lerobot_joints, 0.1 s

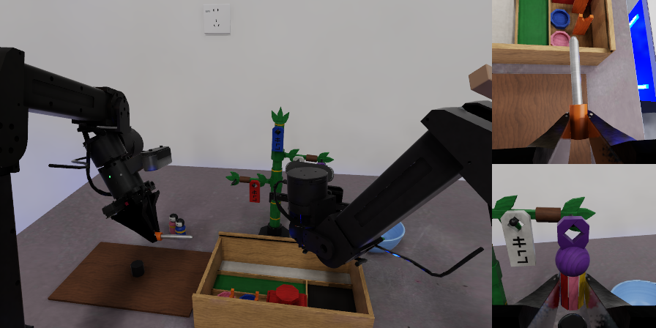R joints 43 111 56 49 51 6, 447 -71 167, 99 -14 -10, -14 -99 -2, 21. L joints 1 100 82 -82 29 91, 282 224 136, -17 -49 -86, -98 -1 21, 14. Camera -195 -17 478, 92 14 -38, 15 -99 0
{"right_j1.pos": 43.2, "right_j2.pos": 111.0, "right_j3.pos": 56.3, "right_j4.pos": 49.0, "right_j5.pos": 50.8, "right_j6.pos": 6.1, "right_grip.pos": 23, "left_j1.pos": 0.7, "left_j2.pos": 100.3, "left_j3.pos": 81.8, "left_j4.pos": -81.9, "left_j5.pos": 29.2, "left_j6.pos": 90.6, "left_grip.pos": 15}

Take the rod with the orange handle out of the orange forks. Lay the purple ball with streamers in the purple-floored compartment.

{"right_j1.pos": 45.5, "right_j2.pos": 105.5, "right_j3.pos": 59.4, "right_j4.pos": 28.1, "right_j5.pos": 46.0, "right_j6.pos": 22.3, "right_grip.pos": 10, "left_j1.pos": 4.8, "left_j2.pos": 101.5, "left_j3.pos": 84.3, "left_j4.pos": -87.2, "left_j5.pos": 29.0, "left_j6.pos": 96.8, "left_grip.pos": 0}
